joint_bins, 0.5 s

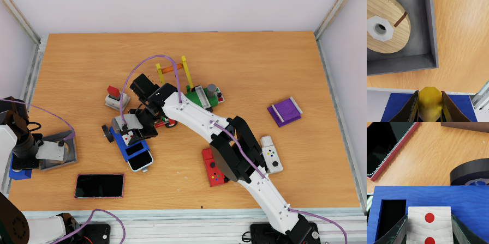R joints 45 145 125 -52 -44 -65, 296 166 55, -35 64 -69, 88 48 0, 36. L joints 21 85 56 -61 -15 104, 211 437 87, -9 24 -97, -99 -14 5, 20. Camera 0 -3 863, 40 -1 -92, -1 -100 1

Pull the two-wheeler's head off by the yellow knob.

128 128 128 128 128 128 57 150 161 141 147 128 122 22
